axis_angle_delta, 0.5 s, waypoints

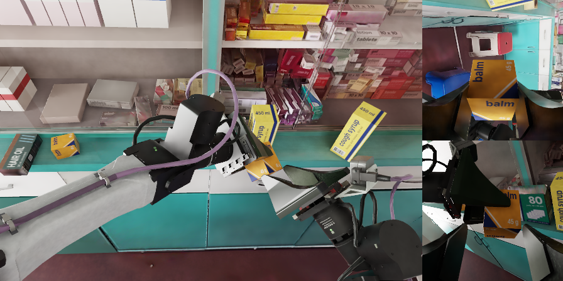R 266 -139 1147, 83 51 20, 55 -73 -40, 72. L 321 -104 1132, 52 -73 -44, -9 -56 82, 48. Camera -8 14 1591, 63 -4 -78, -2 -100 3

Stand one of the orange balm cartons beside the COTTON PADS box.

right position: -1.2 -0.5 -2.5; rotation: -0.15 0.96 0.25 4.5; gripper: 7.2
left gripper: 4.4
